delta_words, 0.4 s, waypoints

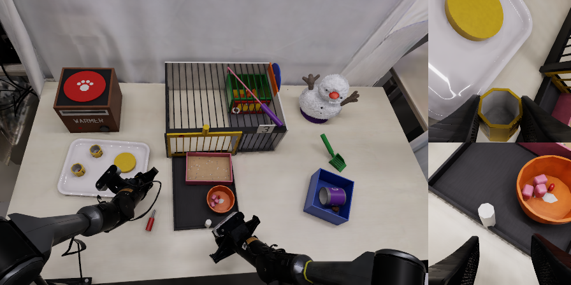R 110 806 166, -39 78 49, 76 -3 64, 46. L -136 801 298, 9 77 63, 66 -52 54, 33. Camera 867, 9 87 48, 99 -10 0

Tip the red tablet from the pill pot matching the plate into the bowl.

R left 23 up 2 near 13 tipaway 8 cw 11 tipleft 7 close 3 L left 59 up 1 away 14 tipaway 7 ccw 2 tipleft 16 close 5
